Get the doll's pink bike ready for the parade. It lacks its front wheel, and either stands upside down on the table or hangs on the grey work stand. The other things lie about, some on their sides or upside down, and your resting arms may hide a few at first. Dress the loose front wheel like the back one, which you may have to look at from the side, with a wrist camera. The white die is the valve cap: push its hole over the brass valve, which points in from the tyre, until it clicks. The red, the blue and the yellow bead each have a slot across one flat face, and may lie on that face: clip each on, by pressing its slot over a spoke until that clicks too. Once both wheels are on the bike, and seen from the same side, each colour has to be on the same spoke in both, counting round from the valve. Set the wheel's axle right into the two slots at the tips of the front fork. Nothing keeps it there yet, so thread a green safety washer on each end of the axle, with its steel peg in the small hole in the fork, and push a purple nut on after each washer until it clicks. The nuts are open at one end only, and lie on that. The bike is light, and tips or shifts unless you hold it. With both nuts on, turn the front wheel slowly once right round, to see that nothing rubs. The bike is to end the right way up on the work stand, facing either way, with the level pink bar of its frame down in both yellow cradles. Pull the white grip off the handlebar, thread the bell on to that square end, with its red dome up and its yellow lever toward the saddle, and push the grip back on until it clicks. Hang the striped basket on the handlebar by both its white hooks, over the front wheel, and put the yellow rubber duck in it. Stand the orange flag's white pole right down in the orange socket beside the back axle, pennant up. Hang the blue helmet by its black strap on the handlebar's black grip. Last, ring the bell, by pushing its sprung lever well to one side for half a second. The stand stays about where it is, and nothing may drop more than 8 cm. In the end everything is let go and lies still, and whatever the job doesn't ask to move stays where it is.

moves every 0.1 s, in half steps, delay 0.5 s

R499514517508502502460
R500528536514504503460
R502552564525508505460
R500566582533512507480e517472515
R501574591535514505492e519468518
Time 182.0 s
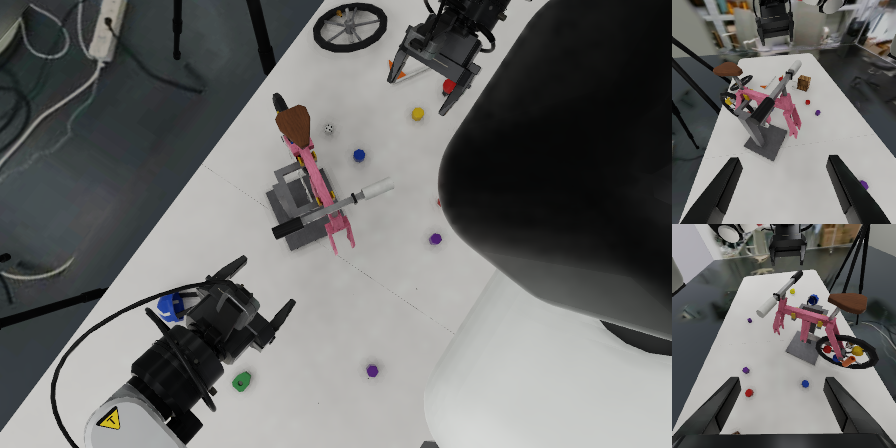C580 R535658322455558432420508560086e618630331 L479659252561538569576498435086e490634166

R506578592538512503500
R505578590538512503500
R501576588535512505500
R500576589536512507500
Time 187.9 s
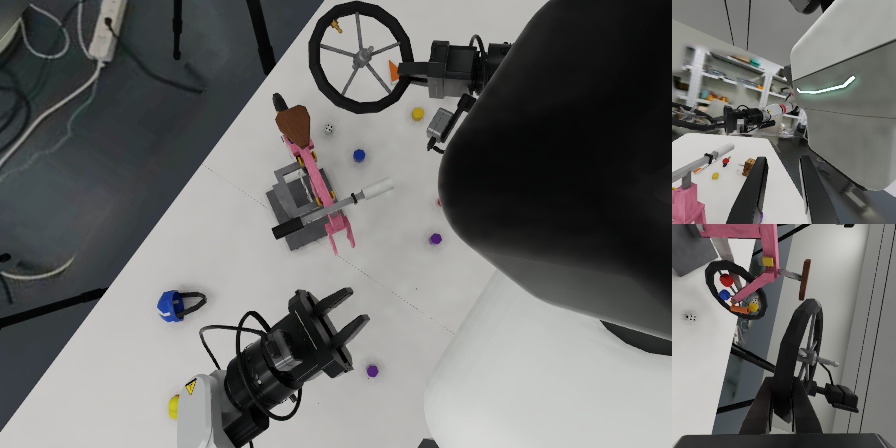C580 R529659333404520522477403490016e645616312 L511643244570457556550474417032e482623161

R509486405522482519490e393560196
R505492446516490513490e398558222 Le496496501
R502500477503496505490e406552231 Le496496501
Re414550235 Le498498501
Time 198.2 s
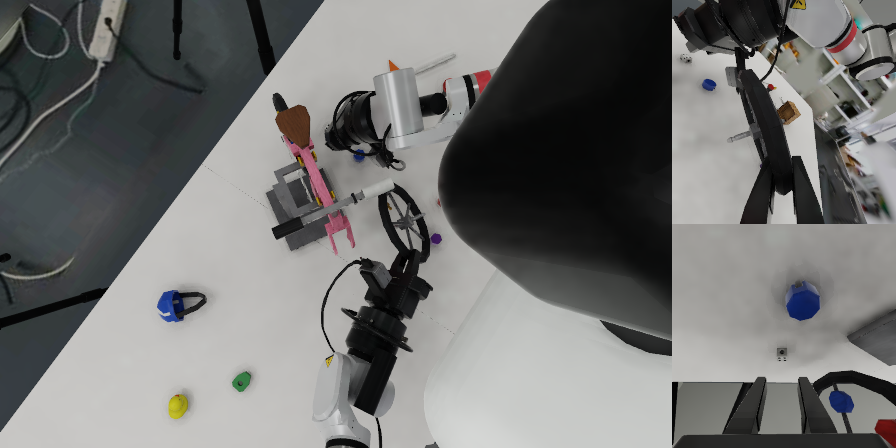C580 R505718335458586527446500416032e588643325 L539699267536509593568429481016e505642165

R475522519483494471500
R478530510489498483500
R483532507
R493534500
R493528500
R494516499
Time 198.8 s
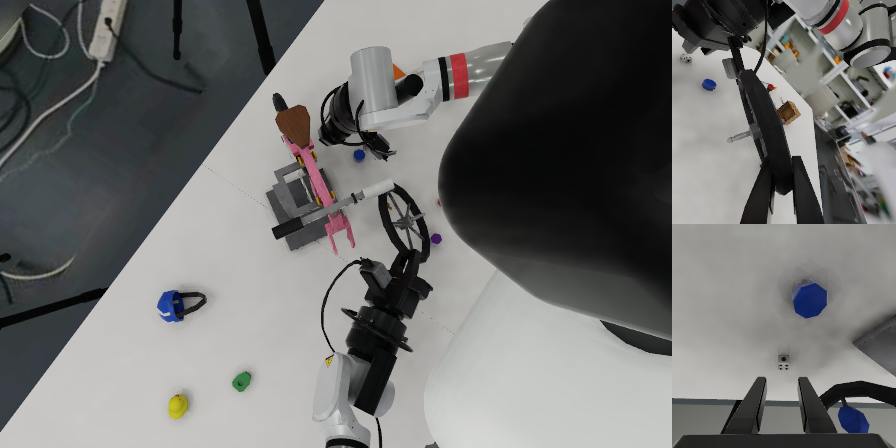C580 R503722337473595516449500414032e580641327 L539699267536509593568429481016e505642165

R496504498
hold
hold
hold
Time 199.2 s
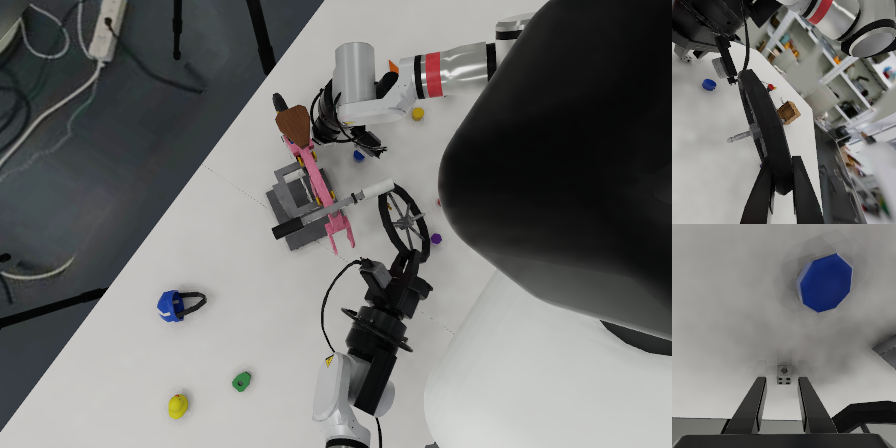C580 R500728339478597513449500414032e570639325 L539699267536509593568429481016e505642165

hold
hold
R501500497500500500468
R500500500500500500468
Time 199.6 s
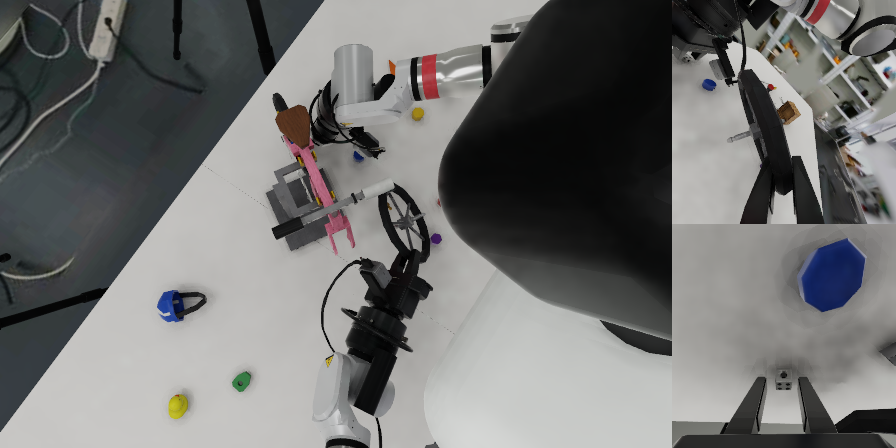C580 R500729339478597513449500414032e569640325 L539699267536509593568429481016e505642165

R500500500500500500482
R503502501500500500486
R502502499500500500486
R500500500500500500486
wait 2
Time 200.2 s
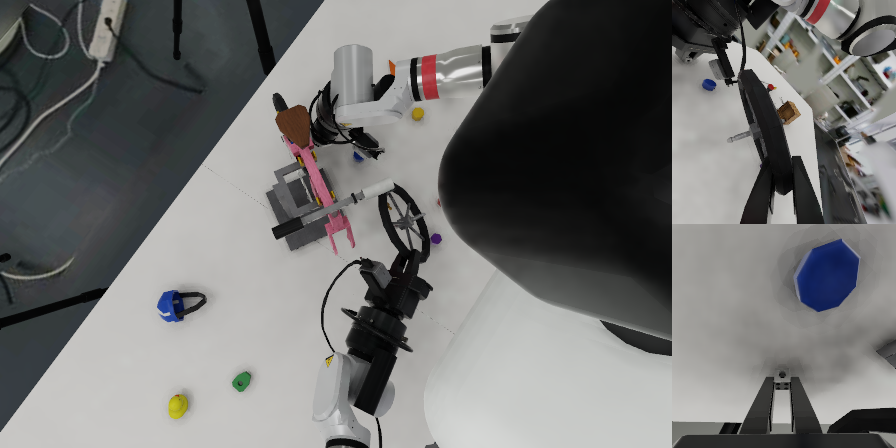C580 R499729339477597513449500414015e569640325 L539699267536509593568429481016e505642165

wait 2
R502480499
R502458499
R521436503489524498490
R542424501477546494490
R557424503471560493490
R562428499468568492490
R564434495466570492490
R561438490464570490490e557476532
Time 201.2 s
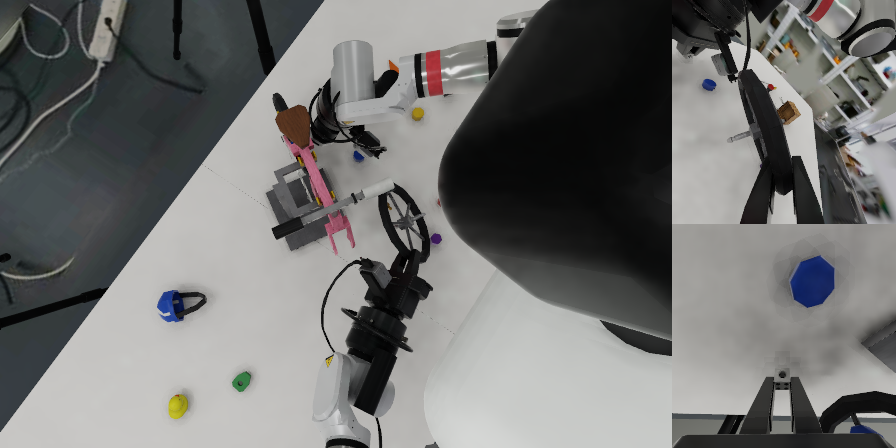C580 R501722338479597511443497418015e573639327 L539699267536509593568429481016e505642165

R557446484464570490490e557474532
R555450482467568491490
R550458471466570492490
R546464464466570492490
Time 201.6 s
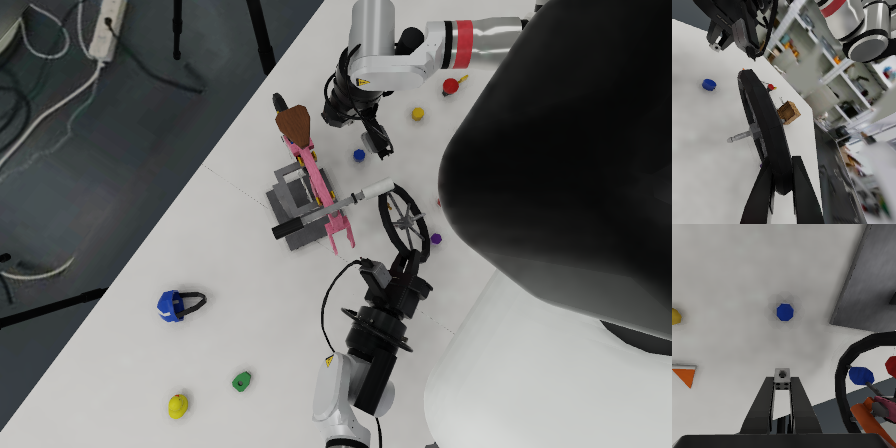C580 R512709337487599497415487450015e583637332 L539699267536509593568429481016e505642165

R539474454464570490490e568484500
R535480448464568490490e570478501
R535488445466566489490
R528494438466568492490
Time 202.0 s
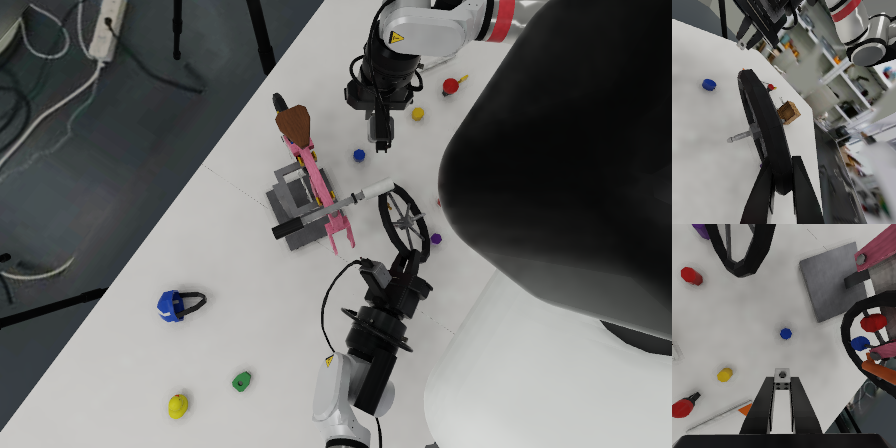C580 R525697331486596476401488510015e596634335 L539699267536509593568429481016e505642165

R520502426466570492490
R517506421464570490490e569504442
R513514415463570491490e565504428
R514520409464568490490
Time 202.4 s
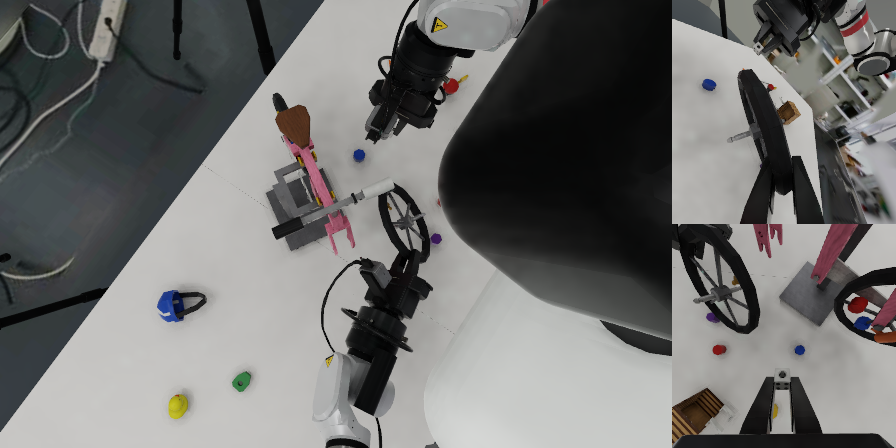C580 R532692321476589461420505560015e610634331 L539699267536509593568429481016e505642165

R510520411467564491490
R507518421471558493490
R504514442478542496490
R504510456483528497490
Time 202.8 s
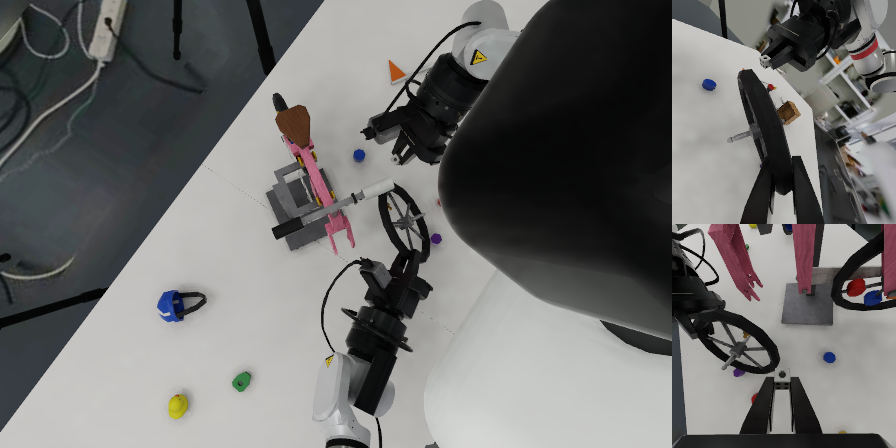C580 R534693307461581456456525586015e622636319 L539699267536509593568429481016e505642165

R502504482494514499490
R500500493
hold
hold
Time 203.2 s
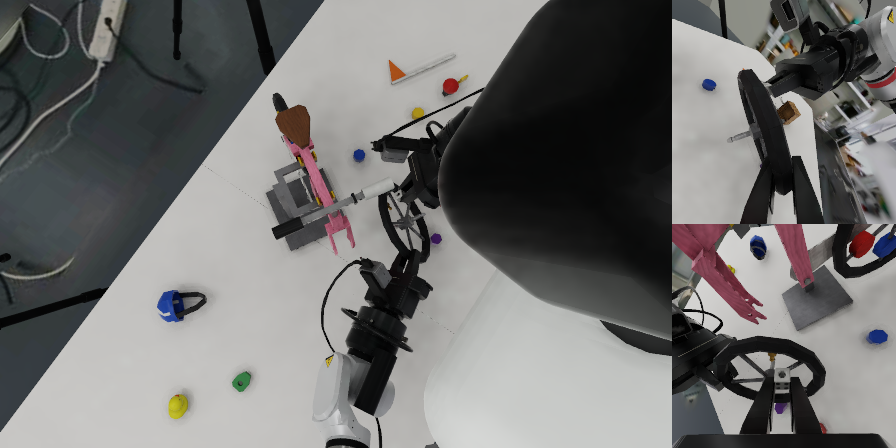C580 R536697289446573459500548588015e631638298 L539699267536509593568429481016e505642165

hold
R492508496
R486518493
R483516492
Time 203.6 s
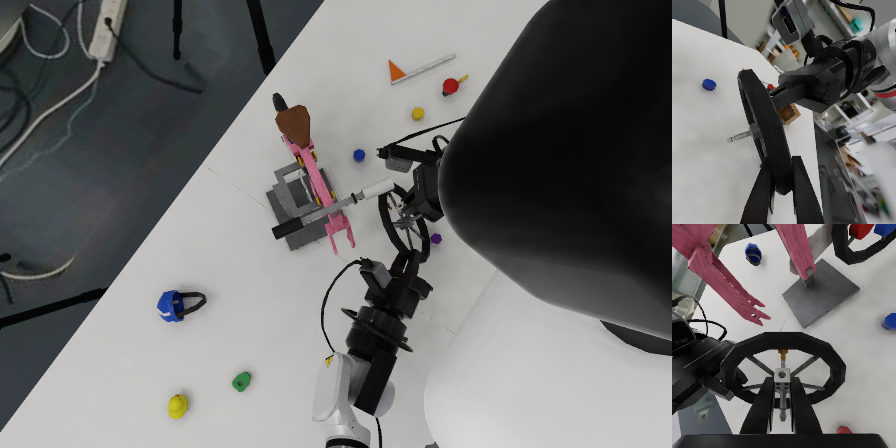C580 R536698287444573461506550586015e632638291 L539699267536509593568429481016e505642165

R482510495
R486500500
R491494504
R490492507
R489490509
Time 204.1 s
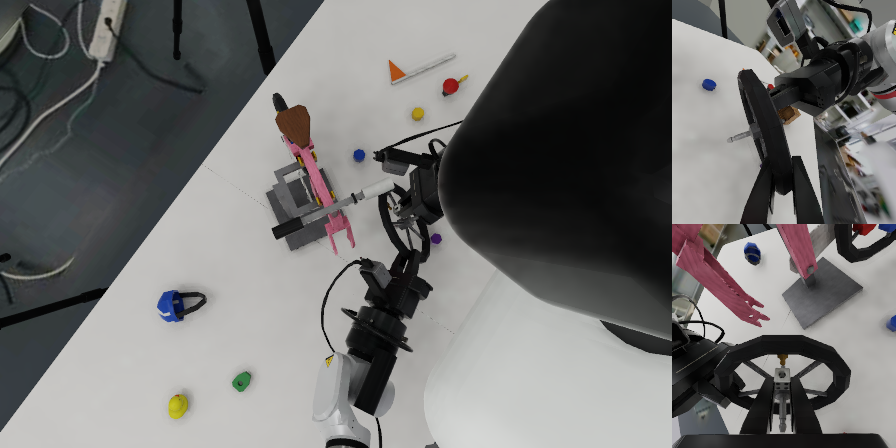C580 R534700286444573461506550586015e630639291 L539699267536509593568429481016e505642165

R488488508
R490490507
R493494504
R497496502
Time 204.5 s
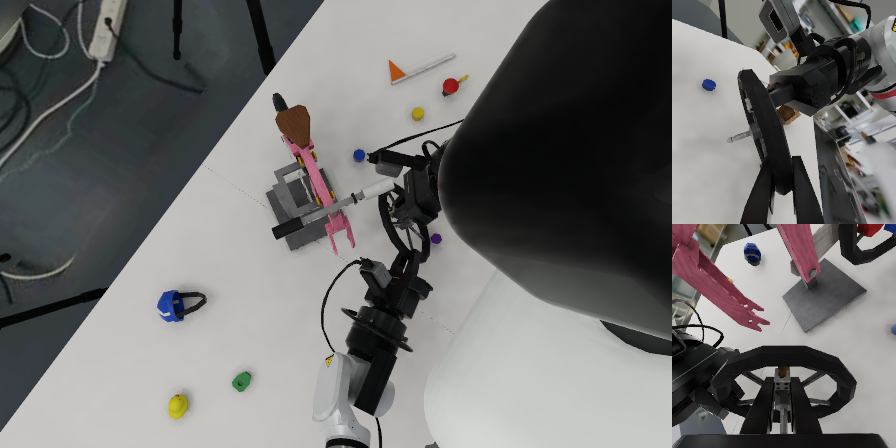C580 R532700286444573461506551586015e628641291 L539699267536509593568429481016e505642165

hold
hold
R498498501498500501514
R498498501498500501511
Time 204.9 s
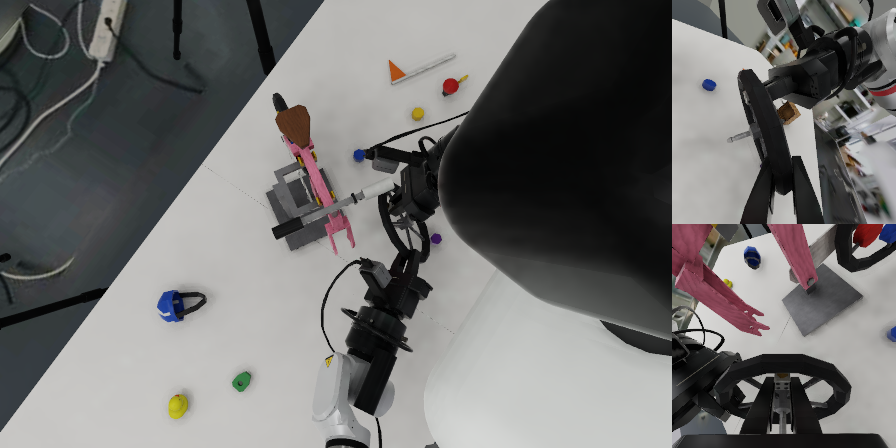C580 R531699287444573461506550586015e628641292 L538699267536509593568429481016e505642165

R498498501501500502508
hold
hold
hold
hold
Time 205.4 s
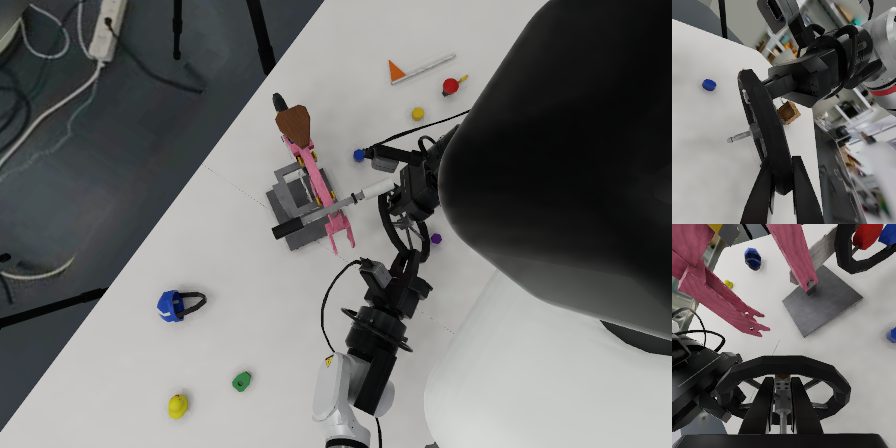C580 R530698287443572461506551586020e627641292 L538699267536509593568429481016e505642165

hold
R513488508
R526474517
R537478540506496494500
R541486561510494486500
R535514592520490477500
R526538610529484471500
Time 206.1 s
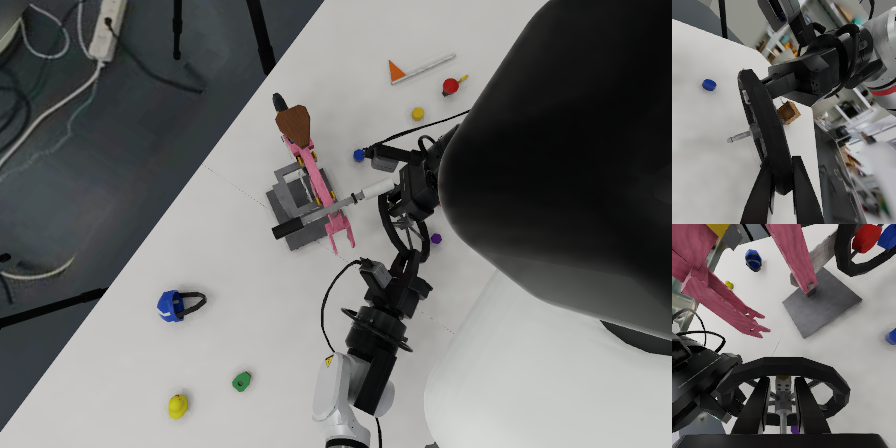C580 R531698287443572461505551586025e628641293 L538699267536509593568429481016e505642165

R521548621534484468500
R520548619532484469500
R520546616532484469500
R523548617531482467500e449482582
